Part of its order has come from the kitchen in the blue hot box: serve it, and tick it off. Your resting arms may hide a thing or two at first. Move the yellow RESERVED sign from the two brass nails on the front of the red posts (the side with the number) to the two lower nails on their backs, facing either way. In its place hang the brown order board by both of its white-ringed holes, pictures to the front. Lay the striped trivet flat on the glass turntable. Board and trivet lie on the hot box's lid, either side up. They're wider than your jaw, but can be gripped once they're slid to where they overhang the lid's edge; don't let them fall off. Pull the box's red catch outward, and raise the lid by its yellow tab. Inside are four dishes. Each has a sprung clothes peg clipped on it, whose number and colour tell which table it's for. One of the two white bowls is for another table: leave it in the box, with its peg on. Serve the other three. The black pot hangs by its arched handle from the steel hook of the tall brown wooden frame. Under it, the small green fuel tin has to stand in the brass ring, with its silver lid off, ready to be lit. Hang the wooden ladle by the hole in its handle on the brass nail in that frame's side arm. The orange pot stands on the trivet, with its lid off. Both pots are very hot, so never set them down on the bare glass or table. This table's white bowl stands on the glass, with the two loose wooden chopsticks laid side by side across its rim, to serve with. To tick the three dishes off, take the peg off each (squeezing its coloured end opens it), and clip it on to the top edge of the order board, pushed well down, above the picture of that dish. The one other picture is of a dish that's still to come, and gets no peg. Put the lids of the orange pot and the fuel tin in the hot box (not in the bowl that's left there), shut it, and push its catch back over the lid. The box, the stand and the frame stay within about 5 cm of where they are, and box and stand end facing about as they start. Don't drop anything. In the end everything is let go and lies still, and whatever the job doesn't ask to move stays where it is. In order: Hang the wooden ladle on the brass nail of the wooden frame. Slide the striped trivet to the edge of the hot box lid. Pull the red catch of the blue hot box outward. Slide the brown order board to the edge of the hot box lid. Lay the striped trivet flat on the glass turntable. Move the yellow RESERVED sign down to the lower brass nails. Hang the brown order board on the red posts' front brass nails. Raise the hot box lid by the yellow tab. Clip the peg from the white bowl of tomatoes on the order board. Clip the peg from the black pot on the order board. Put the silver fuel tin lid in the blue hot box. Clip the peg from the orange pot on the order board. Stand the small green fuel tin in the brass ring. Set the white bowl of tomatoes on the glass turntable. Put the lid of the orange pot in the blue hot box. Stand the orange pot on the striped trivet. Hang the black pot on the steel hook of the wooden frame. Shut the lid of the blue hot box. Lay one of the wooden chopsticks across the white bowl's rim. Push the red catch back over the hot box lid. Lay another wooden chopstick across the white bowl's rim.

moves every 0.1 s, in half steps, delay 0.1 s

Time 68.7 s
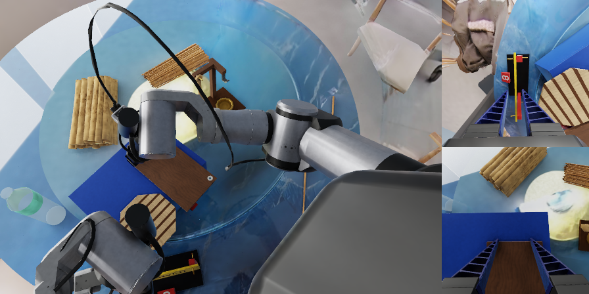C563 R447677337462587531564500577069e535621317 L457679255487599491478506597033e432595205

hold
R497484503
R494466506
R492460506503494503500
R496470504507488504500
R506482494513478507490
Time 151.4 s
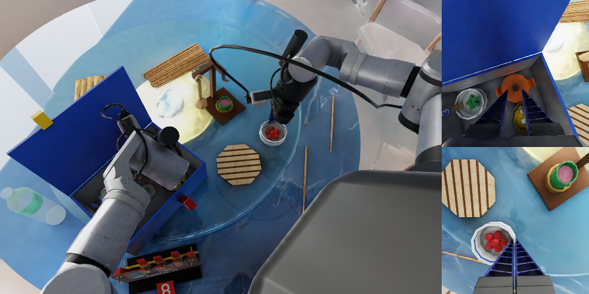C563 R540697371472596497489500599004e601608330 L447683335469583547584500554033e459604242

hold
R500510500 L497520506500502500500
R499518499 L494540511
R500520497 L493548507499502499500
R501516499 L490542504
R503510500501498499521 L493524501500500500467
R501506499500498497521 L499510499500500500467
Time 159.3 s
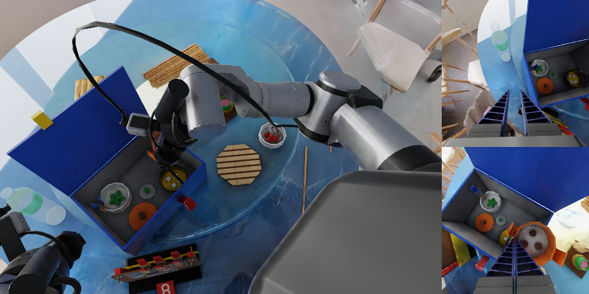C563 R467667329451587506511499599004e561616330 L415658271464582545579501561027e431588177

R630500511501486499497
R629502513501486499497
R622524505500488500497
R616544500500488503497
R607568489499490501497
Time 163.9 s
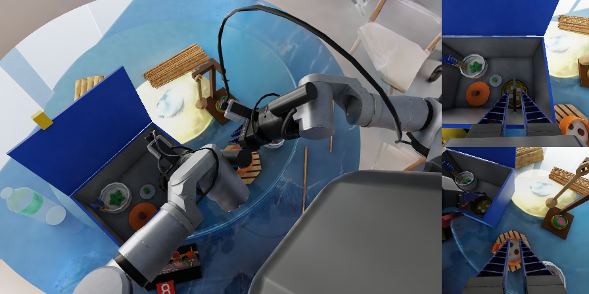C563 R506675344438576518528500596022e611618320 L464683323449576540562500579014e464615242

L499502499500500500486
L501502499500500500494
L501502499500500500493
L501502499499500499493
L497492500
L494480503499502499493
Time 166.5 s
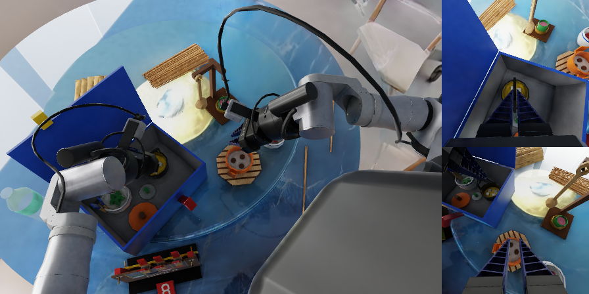C563 R506675344438576518528500596022e611618320 L451683336520577561595500469021e450612232

hold
hold
hold
hold
L497474492
L494446483
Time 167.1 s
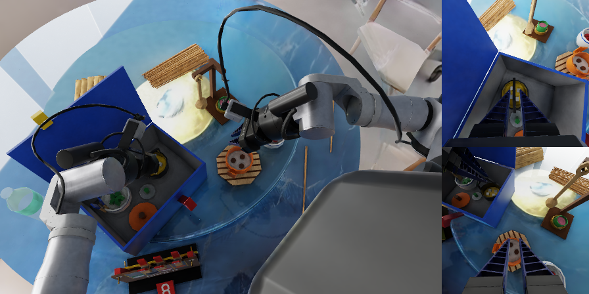C563 R506675344438576518528500596022e611618320 L451683335520576561595500469023e449611231

L482412484499490501495
L473398484497480503495
L462386493497470506488
L455386494494464506491e489438494
L452382497497462506492e496444499
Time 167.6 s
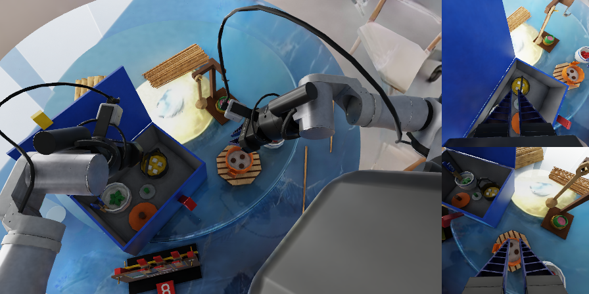C563 R506675344438576518528500596022e611618320 L442660331506579561599500489012e442597225

L449382500501458504500
R469496489 L446384500506454506493
R438492477 L443384500510450504500
R402486462 L441390497513448504500
R384484455500500503500 L436392499514446506500
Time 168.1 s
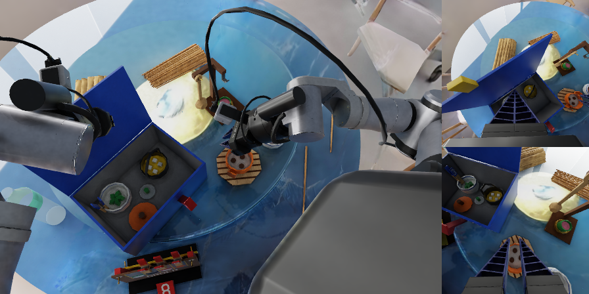C563 R495674340439577519529500596022e599624322 L426628330474575560592502538000e443582226

R374488451500500506500 L442408499513452504500
R377496454501500504500 L452422500511460503500e527478527
R385528456501500504500 L448452499506474503500e518494521
R392556458 L443476500506484500500
R409568461 L446494497503492500500
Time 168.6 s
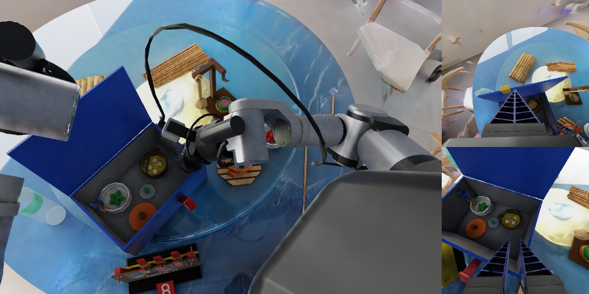C563 R467676330435573520530500595022e573634322 L413612330454570555577501564000e447575230

R418560466500502500500 L459500499
R441544477 L482504501
R460530483 L494502500
R482514496 L504500501
R494504497
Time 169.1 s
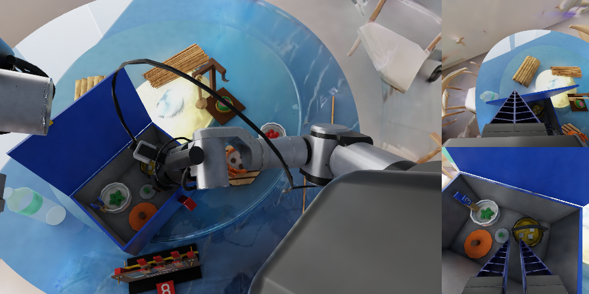C563 R451688323435573521531500595022e558640314 L405612329452569554575501566000e447575230

hold
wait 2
R484516504
R469530509
R466534509
R470530510
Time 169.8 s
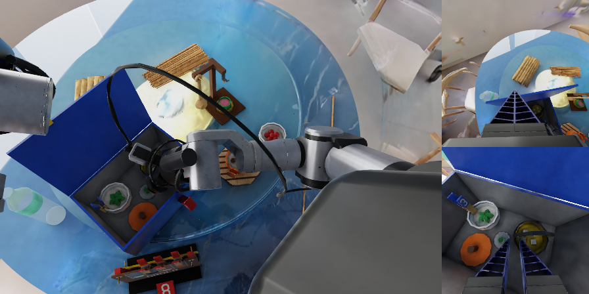C563 R446691324435573521531500595022e555640313 L406612329453570554576500566000e447575230

R486516506501500501478
R497504503501500501478
R499502499500500500491
hold
hold
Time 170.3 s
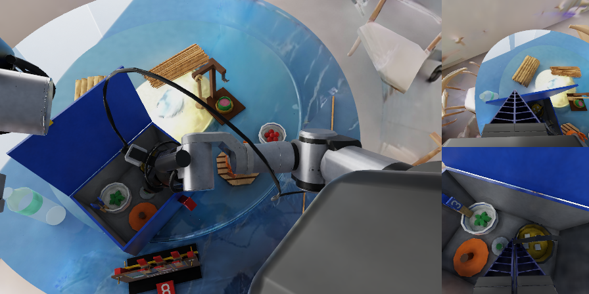C563 R444694325435573521531500595005e552640312 L406612329453570554576500566000e447575230

hold
R500470500
R500438500
R496396504
R497376503
R497382506
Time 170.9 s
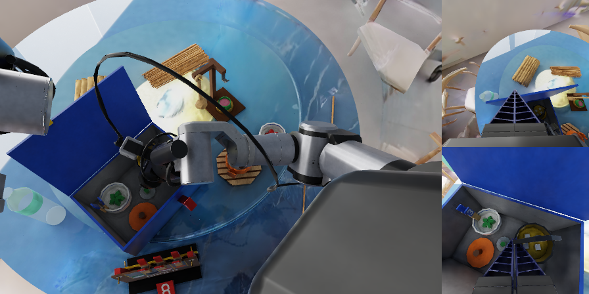C563 R444681324436574521531500595005e551636315 L406612329453570554576500566000e447575230

R500398508
R525432523496508504496
R545452534494514508496
R579474556493520507496
R599480568489524509496
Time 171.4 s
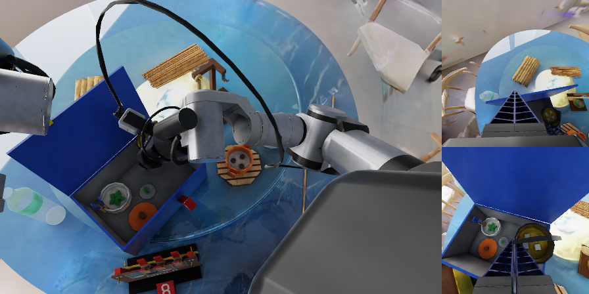C563 R453661331435572523539506592005e557631321 L406612329453570554576500566000e447575230

R608498582493526504496
R605512585499526501496
R601526586503524497496e582510494
R596534588506522494496
R595538589506522492496
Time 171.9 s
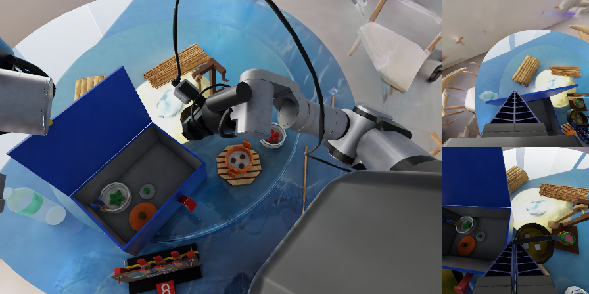C563 R478665351441572535557507582005e577633323 L406612329453570554576500566000e447575230

R596538590507522490496
R591536588506522492496
R586532583506520494496
R561520572504516499496
R538512561501512501496
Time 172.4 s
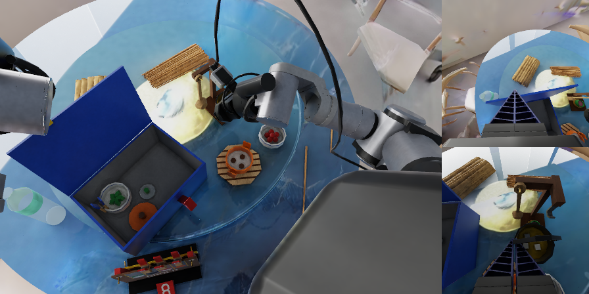C563 R500674372453574548572500570005e590632321 L406612329453570554576500566000e447575230

R506510551501506501496
R487516547501504501496
R473516538
R475516531
R484506518
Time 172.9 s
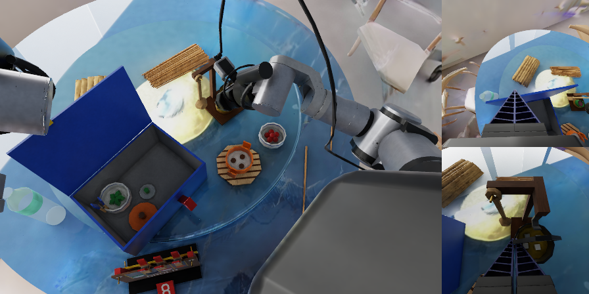C563 R499679384455573551575500566005e588632322 L406612329453570554576500566000e447575230

R494500506
hold
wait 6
R489498511501506504496
R477498520503512511496
R482504516501510510496
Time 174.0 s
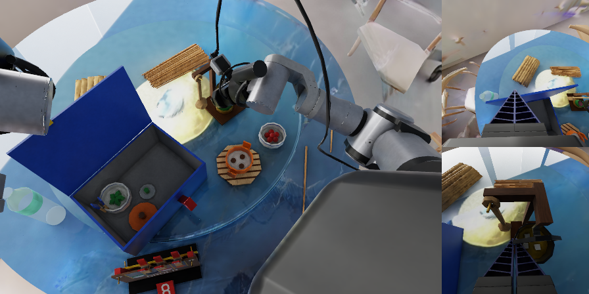C563 R496679387454571553577501564005e585633322 L406612329453570554576500566000e447575230

R490508510499506504496
R496514507
R496522504
R501518501
R503508500
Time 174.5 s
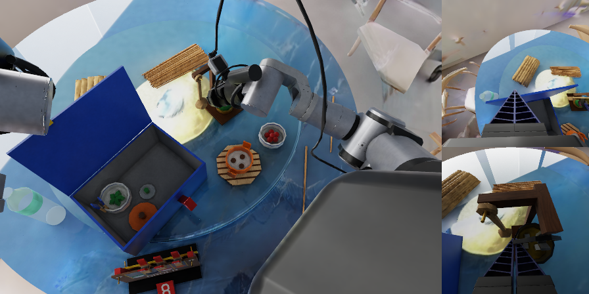C563 R494682389454570555579504561005e582635321 L406612329453570554576500566000e448576231

hold
hold
R503502500500500500516 L490520513
R503502500500500500516 L480540523
R500500500500500500512 L479544521
L479534516
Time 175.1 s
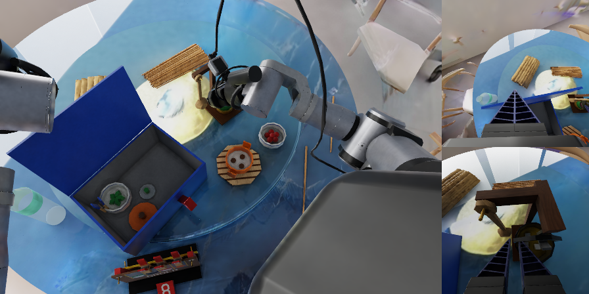C563 R494682389454570555579504561020e582635321 L403618333453570554576500565000e449578233

L489522509499498499500
L494518500
R514480486 L504512493
R527462470 L513512487
R535460462 L528506474493498496500
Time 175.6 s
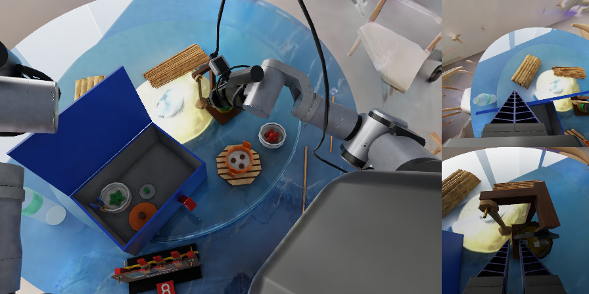C563 R496678386454570555579504561020e585635320 L403622333453570554575499566000e449580234

R538468459499502499500 L542500463489496492500
R552494453493510496500 L562498449487494490500
R564514448489514494500 L575502439487494490500
R585530435484516490500 L586512431489496492500
R596532426483520489500 L593520426490494493500e473514465
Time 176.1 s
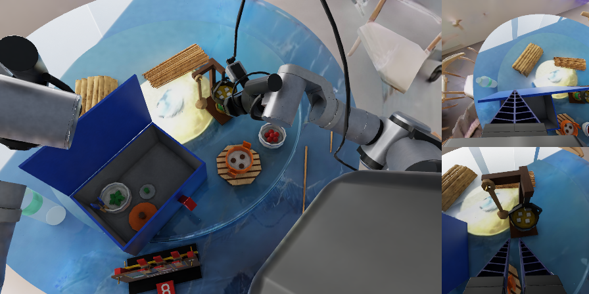C563 R511678373462576553584505554020e596635316 L418622319456579544570499572000e444578227

R600534422484524490500 L595534425492494494500e476522470
R599534423484524490500 L593542429496494496500
R600536422484528493500 L586554431496496499500
R602532423484534496500 L582566435496498499500
R603534422486538497500 L573580440494498497500
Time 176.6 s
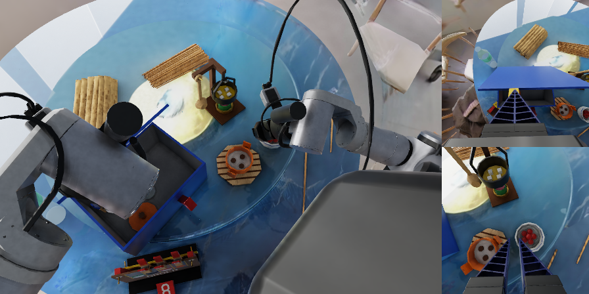C563 R538686353481585549595505529020e609637303 L441633300456582537564499577000e439582221

R602534426489540497500 L568588443
R599548426487540496500 L561598450e497526497
R596558429489540494500e544494425 L555606456496504499500e499528501
R582564435492536494500e535492433 L541610465494504497500
R566564442492528494500 L535614470494502497500
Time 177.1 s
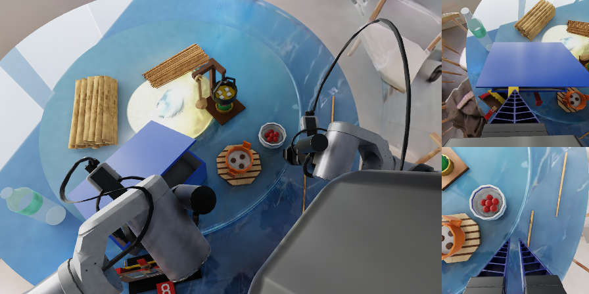C563 R560697338499589546600503496020e620638287 L454655290457583536563499577000e438590220

R548550457493520496500 L523600477
R534534472496514496500 L516584484
R517518486497508497500 L507556493
R506508492 L506540494497500497500
R501502496 L500522500
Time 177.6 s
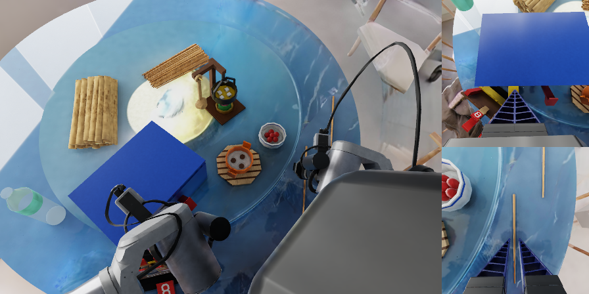C563 R569706330508590542598500482020e622638278 L458676286459585534564500577000e439601221

L500516500
L500508500
L500504500e500492503
Le500490503
hold
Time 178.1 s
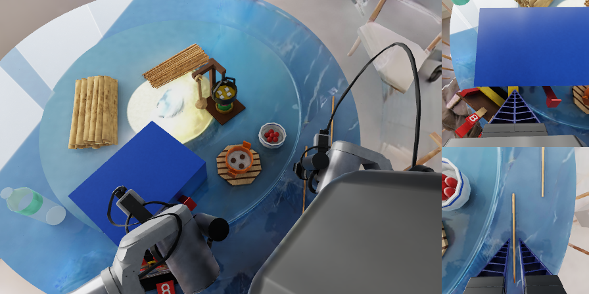C563 R569706330508591542598500482020e622638278 L458678286459585534564500577000e439602221

hold
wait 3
R500516500 L500486500
R499532501 L501468499
R500538500 L506464506
R499536501 L513472507501504501500
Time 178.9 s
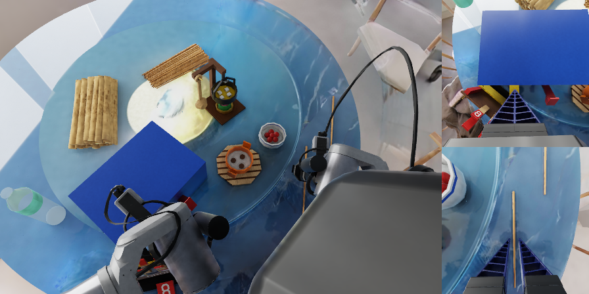C563 R569711330508591542598500482020e622639277 L459674286459585533563500578000e440600222

R500528500 L535484510499508499500
R500518500 L554488514497512497500
R500508500 L569502518497514497500
L578514521497516497500e533500547
L581536518497518497500e537510545
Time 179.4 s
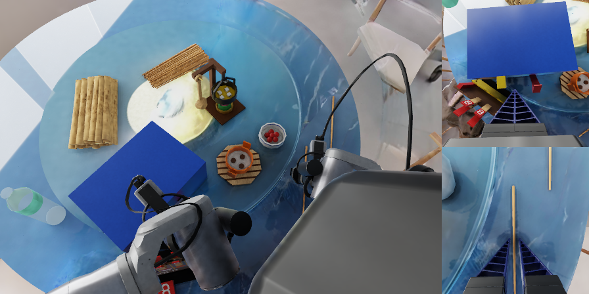C563 R569715330508591541598499482020e621640277 L474674289465587535571500570000e444600228

L575550518497518497500
L558544513497514497500
L538530507499510499500
L517514506
L504504501
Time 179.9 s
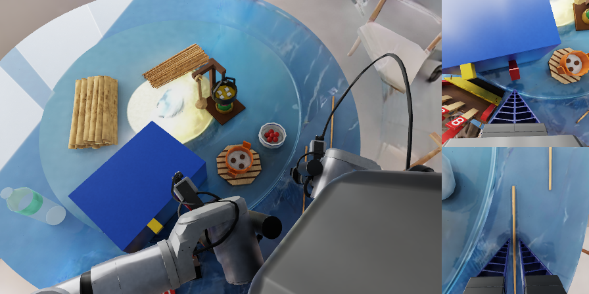C563 R569715330508591542598500482020e621640277 L487682292471588537578500562000e451603236

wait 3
R500502500
R500504500
R500504500500500500480
R500500500500500500480
R500500500500500500493
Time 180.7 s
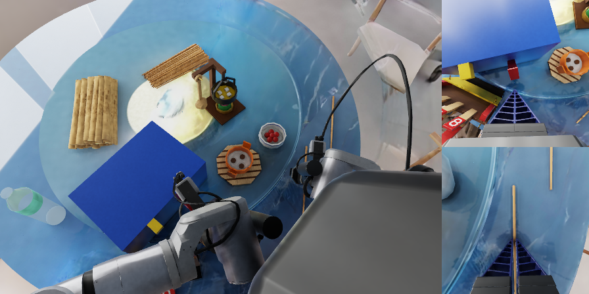C563 R569716330508591542598500482006e621640277 L486682292471588537578500562000e451604236

hold
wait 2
R500474500 L493520510
R499448501 L484540521
R483434525501494501497 L483540514
R466436542501488501497 L487526510
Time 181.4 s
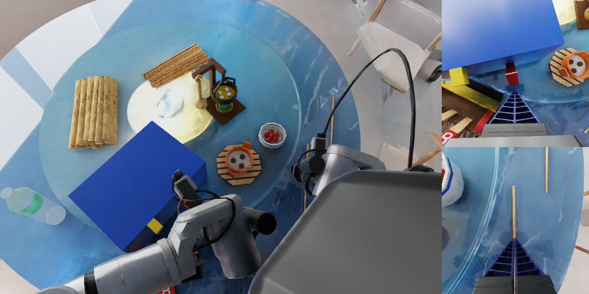C563 R567708331507591540599500483004e620640281 L484687295471588537578500562000e452605236

R451430561503484500497 L490512510
R442430567503482500497 L490504510
R438438574504482501497 L487486513
R439452575503482500497e462472598 L483472517
R441470574501482499497e463464593 L476466524
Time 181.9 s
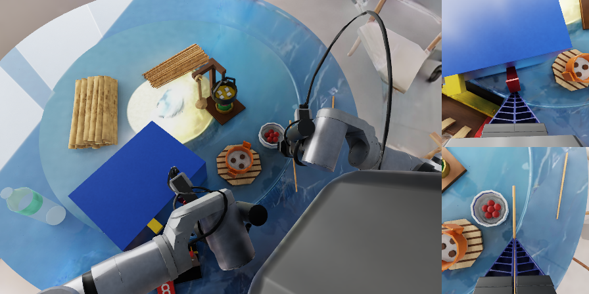C563 R554694345501591542600500498004e612639297 L482687297471588537579500562000e451605235

R441482574501482499497 L473468524
R448494558500484500497 L475476520
R456496550501488501497 L477482517
R475502531500492500497e486476534 L487492510
R486506520e496474527 L494496506e500508497
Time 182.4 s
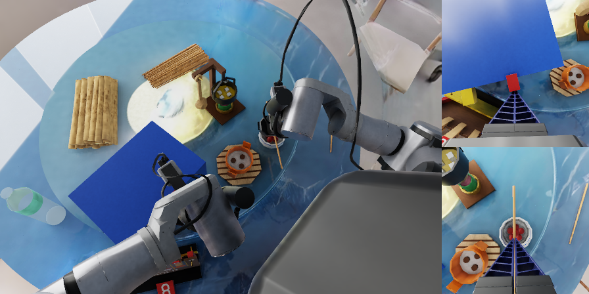C563 R540691360494591542599501512004e603634313 L477682301471588537579500562000e450601235

R496516510500496497497 L510486490500498500514
R497524503 L524474476500498500506
R500522503 L531456469500502500515
R500518500 L525440466500502500512
R503510500e506492506 L518430467503500500530
